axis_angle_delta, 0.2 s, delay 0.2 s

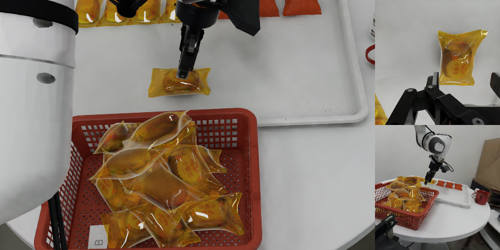R 672 44 80, -3 29 -96, -99 -12 0, 73. Camera -97 -209 855, 61 21 -76, 19 -97 -12

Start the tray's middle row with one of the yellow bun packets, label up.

position: 0.7 1.4 -6.0; rotation: -0.99 -0.02 -0.11 3.0; gripper: 7.3
